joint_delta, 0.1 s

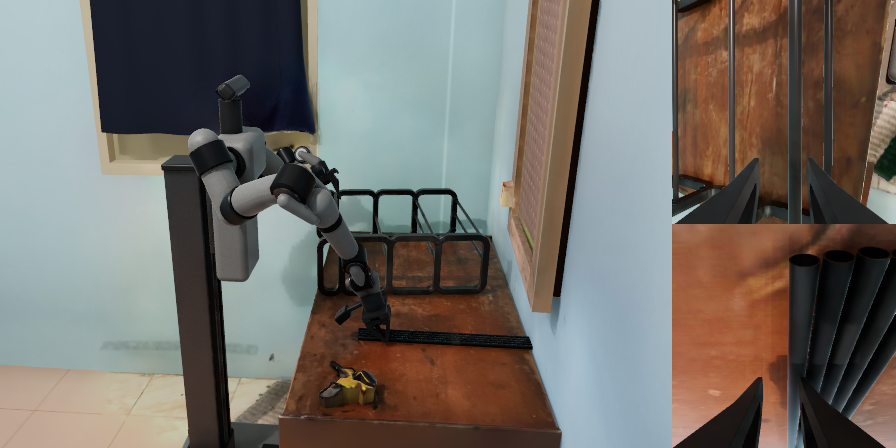R joints 58 159 51 -121 -26 -3 -29, 420 -171 23, 33 0 -94, 1 100 1, 23. L joints 54 36 83 -128 17 -27 -94, 221 414 213, 50 -37 -79, -86 -13 -48, 29. Camera 456 -1689 893, -10 93 -34, 99 11 0

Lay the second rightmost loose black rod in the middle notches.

R507506499503496501502502 L499508530496534515472501
